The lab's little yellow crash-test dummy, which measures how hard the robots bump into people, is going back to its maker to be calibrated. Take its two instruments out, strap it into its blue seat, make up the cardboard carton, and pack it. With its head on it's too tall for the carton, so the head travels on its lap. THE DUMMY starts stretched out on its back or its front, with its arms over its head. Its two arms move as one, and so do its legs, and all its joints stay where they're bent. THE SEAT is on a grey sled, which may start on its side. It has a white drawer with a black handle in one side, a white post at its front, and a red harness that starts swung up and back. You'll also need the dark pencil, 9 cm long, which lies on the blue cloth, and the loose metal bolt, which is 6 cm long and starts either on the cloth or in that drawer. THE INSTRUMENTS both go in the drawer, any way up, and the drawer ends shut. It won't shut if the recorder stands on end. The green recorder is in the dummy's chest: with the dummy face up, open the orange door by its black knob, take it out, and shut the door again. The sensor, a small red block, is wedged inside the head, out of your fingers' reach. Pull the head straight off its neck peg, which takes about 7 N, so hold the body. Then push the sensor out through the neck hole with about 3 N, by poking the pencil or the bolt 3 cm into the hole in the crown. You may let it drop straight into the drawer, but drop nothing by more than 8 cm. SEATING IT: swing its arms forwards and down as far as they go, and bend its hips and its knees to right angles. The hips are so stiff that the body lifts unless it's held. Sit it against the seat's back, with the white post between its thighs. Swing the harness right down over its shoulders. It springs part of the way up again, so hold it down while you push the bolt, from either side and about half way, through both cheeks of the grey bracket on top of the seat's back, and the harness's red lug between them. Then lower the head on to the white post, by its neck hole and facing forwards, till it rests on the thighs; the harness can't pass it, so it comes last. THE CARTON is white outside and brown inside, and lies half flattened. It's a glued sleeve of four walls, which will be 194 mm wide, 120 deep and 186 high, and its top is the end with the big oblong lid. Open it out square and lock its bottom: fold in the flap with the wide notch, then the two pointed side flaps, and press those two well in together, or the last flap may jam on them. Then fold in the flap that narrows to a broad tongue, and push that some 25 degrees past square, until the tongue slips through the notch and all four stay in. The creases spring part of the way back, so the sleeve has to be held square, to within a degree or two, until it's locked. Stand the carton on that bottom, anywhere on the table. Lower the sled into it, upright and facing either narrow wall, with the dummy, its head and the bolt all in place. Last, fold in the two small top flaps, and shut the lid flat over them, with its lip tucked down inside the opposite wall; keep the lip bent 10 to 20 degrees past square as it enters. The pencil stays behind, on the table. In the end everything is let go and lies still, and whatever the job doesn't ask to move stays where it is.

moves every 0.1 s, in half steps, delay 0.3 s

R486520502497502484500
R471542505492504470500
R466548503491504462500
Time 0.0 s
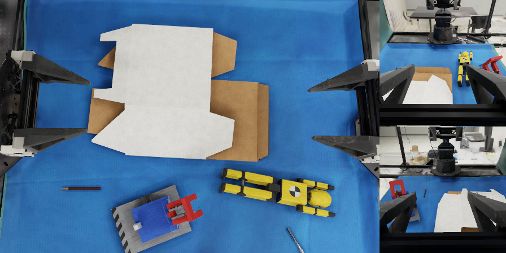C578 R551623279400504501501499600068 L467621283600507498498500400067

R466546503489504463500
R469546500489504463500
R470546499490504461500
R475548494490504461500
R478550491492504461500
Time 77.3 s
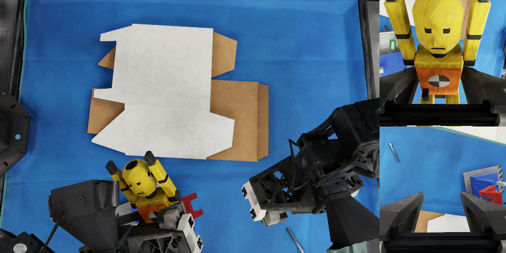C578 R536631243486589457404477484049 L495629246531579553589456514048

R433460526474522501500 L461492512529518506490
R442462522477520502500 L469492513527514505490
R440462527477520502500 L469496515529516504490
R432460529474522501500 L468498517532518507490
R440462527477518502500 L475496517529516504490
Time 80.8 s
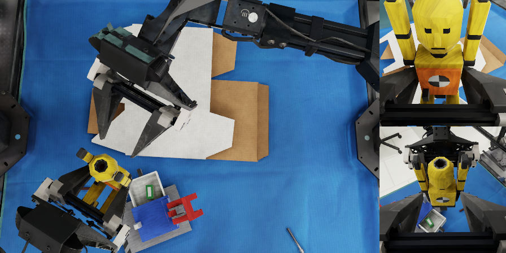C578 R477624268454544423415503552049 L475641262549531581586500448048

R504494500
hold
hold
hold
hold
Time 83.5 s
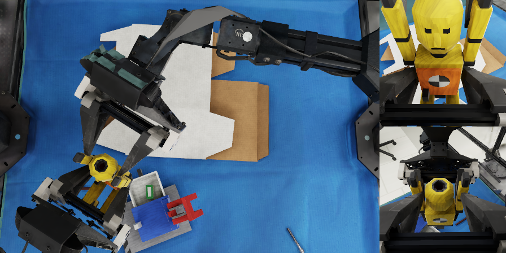C578 R473623260450540423416498554049 L475641262549531581585500448048

hold
hold
hold
R499500498500500500460
R500500500500500500460
R500500500501500502466
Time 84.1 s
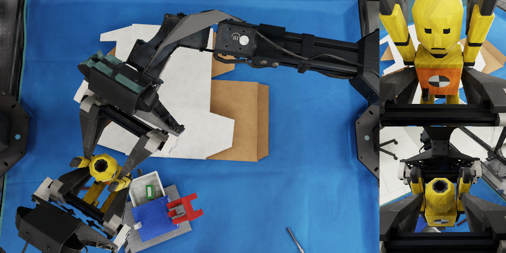C578 R473624260451540423415499553049 L475641262549531581585500448048

R498500501501500502466
R499500503500500500466
hold
hold
hold
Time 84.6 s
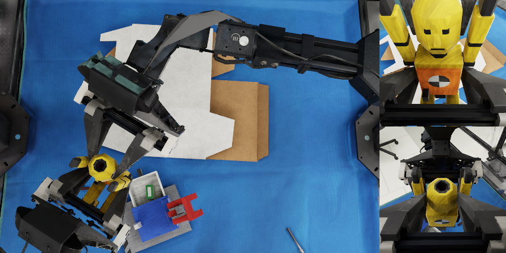C578 R473624260451540422415499553035 L475641262549531581586500448048

hold
R500486500
R499474503
R501460502
R502452504
R502446504 L500506500
R502446504 L498504501
R504456503 L498504501
R502460504 L496504502
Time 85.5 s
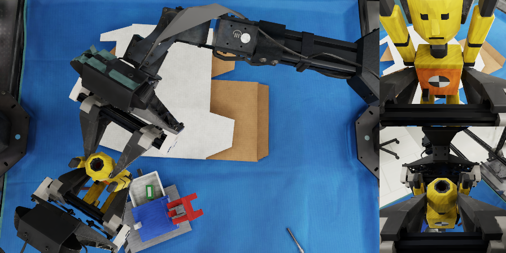C578 R472618260452541423415499553035 L475641262550531581585499448048

R502472504
R502486504
R502496504
R502498504
R502498504
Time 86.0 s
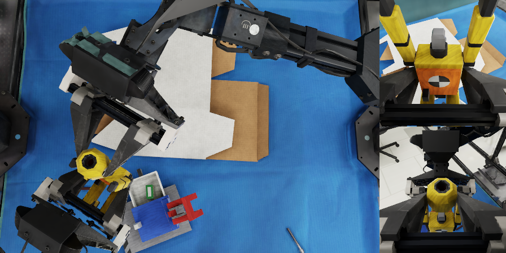C578 R472611260451540423415499553035 L475641262550531581585499448048

R502498504
R504498503
R502496504
R502496504
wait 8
R501496502
hold
hold
hold
hold
R514522515502496499490 L506512484500510500490
R526542532502494499490 L512524465499520498490
R526542536502494499490 L513526463500524500490
R529544533500494500490 L515522457499526498490
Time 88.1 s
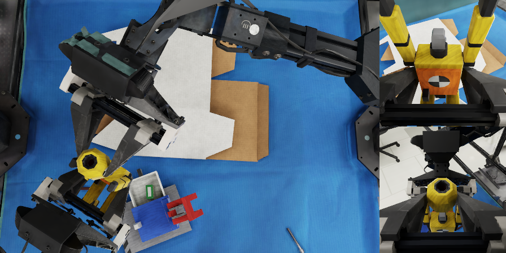C578 R473612260452541422415500552035 L475641262550531581585500448048

R534554524500492500490 L519516457499528498490
R530550517499490498490 L519514462501524497490
R530554517499492498490 L519512462499524498490
R532560516497494499490 L520512459500526500490
R528556517498496501490 L520508464500526500490
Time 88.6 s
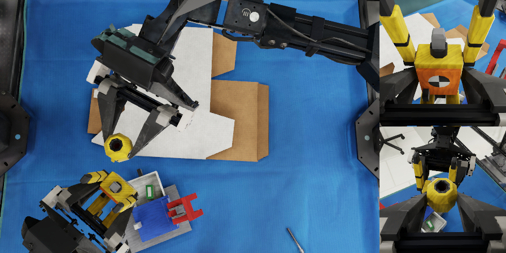C578 R480625267457543420412501548035 L478646254564530571574500433048

R527556520 L524510462500526500490
R530562521 L526514461500528500490
R527558518 L523514465502526499490
R529560519496502502490 L523516465502526499490
R530558517 L524520466500526500490
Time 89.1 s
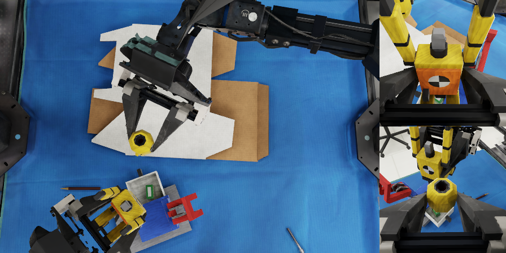C578 R486638271460543419411502545035 L483649246576530558561499421048

R529556519496504502490 L523520469500524500490
R518534514 L515512480500516500490
R515528508 L510512489500512500490
R515528504499502503490 L509512491499510498490
R514528502 L510512493500510500490
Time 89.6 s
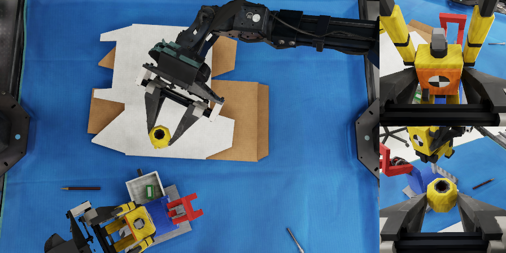C578 R492651276458541419412502547035 L487653239585530544546500411048

R513524500 L509510496500510500490
R511520504498502501490 L510506497499508498490
R509516505 L509504500
R509514505 L509504500499504498490
R510516502499500503490 L507506501500504500490
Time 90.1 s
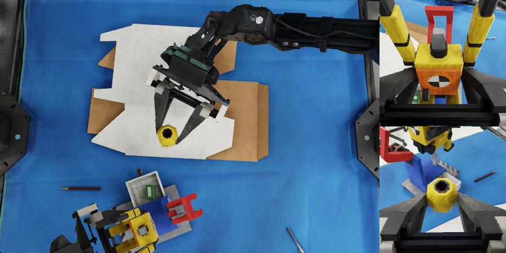C578 R495656277456541420413501549035 L489655237588530537539500408048

R508516503 L509506500
R506512499 L508506503500504500490
R504508500 L505502502
R504504498 L504500503
R504504498 L503498505
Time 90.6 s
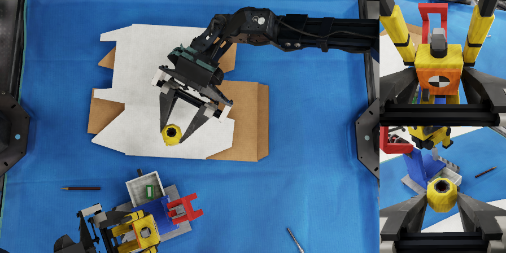C578 R496659278455540420413501550035 L489657236589529534536501407048

L503498505
R501504497 L504498503
L504496503
hold
hold
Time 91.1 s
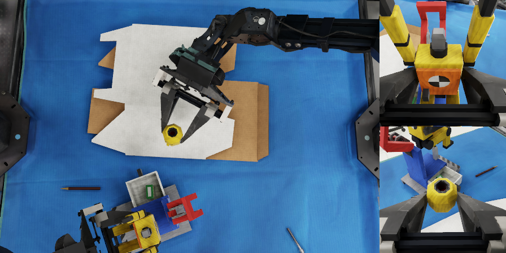C578 R497659278455540420413500550035 L490657236590529533535501406048

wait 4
R500504500
hold
L503502507
L508504516502498499490
L509506522
L509508522503498496490
L505508515
L503508507
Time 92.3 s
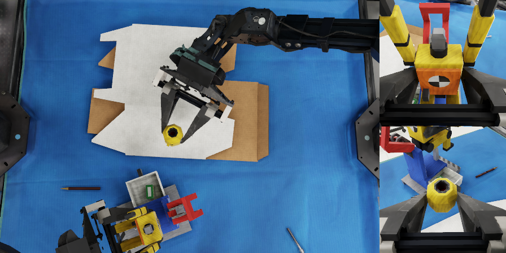C578 R497659278455540420413500549035 L491657239589529534536501407048

L502522504
L504534503
L504544503
L504544505
L502536504
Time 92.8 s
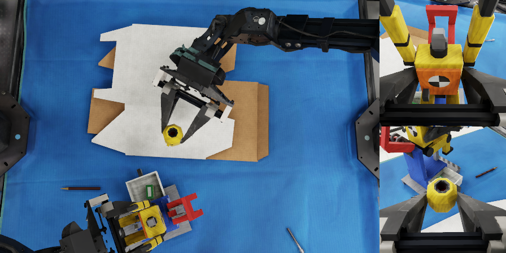C578 R497659278455540420413500549035 L492659240590527535536499407048

L502532504
L499532503
L500530504
L500528504
L504524505
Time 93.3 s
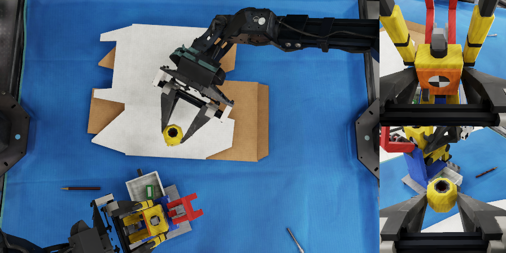C578 R497659278455540420413500549035 L493665240590527535536499407048

L506524508
L510520506
L506514504
L504510505
L504508503
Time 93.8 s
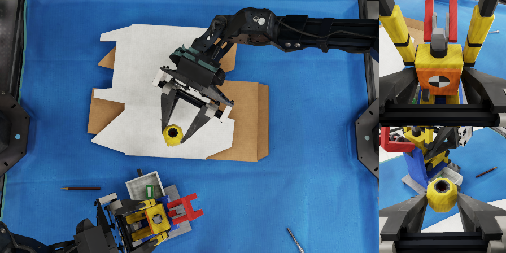C578 R497659278455540420413500549035 L494668241590527535536500407048

L504508503
L504508503
L502510504
L503506501
hold
hold
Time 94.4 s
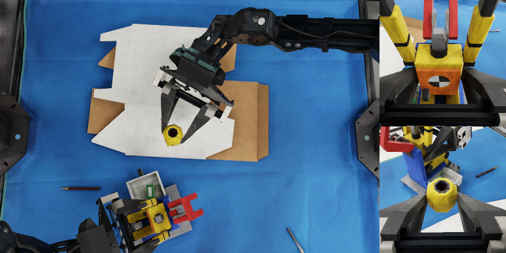C578 R497659278455540420413500549035 L494669241590527535536501407048

hold
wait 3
L498498501500500500517
L500498500500502500517
L498498501501500502514
hold
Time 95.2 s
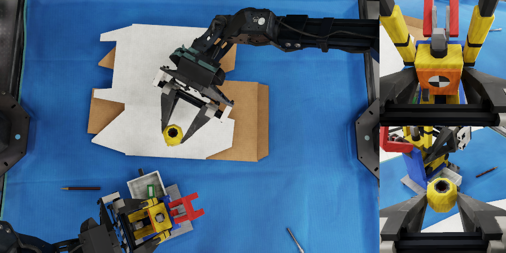C578 R497659278455540420413500549035 L494670241589528535536501407049

hold
L498498496
L498498496
L498498496
hold
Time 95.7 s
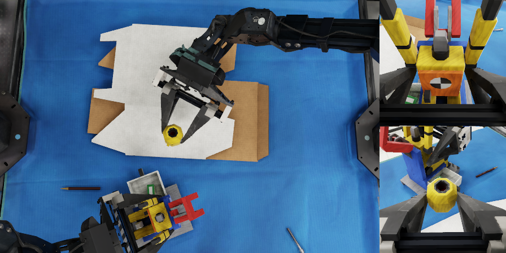C578 R497659278455540420413500549035 L495670242589528536537501407063

L480492490
L461490483
L448482476
L446482475
L460460473496498511494
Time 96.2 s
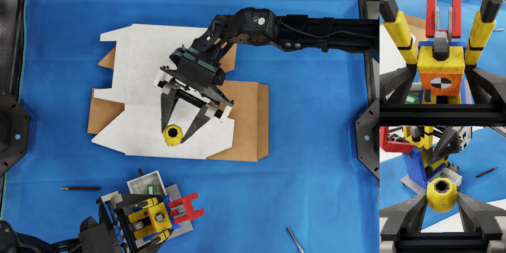C578 R497659278455540420413500549035 L492668241589528536537500407063

L474440468493496521494
L492416466484496523489
L502404463478498524492
L515402480476500525495
L530400497476502525500
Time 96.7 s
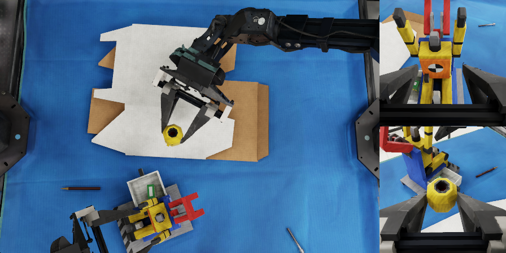C578 R497659278455540420413500549035 L485658234586538535537502407054

L546426527479500526500
L556446542482500527500
L546470536487498520500
L542502537492498520500
L541528538495502522500
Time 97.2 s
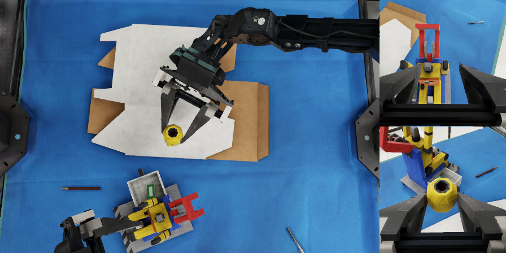C578 R497659278455540420413500549035 L490639235576559527535498406050

L534530533496502520500
L524534522499498512500
L512534503
L505542496
L501544497
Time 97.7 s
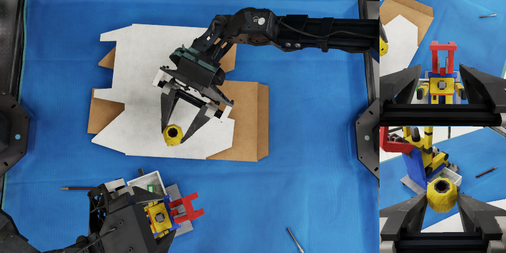C578 R497659278455540420413500549035 L497641244567570526536499407050

L499538498
L501524497
L476518487
L454518478
L437526471
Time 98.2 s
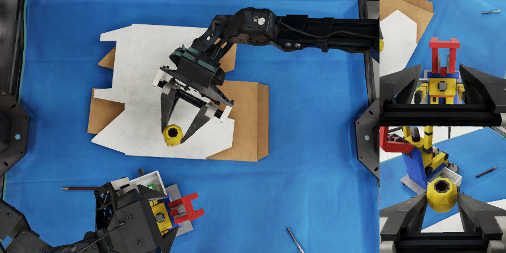C578 R497659278455540420413500549035 L497646243567570525536499407050

L436532469
L445548473
L453560481
L464568486
L475574490
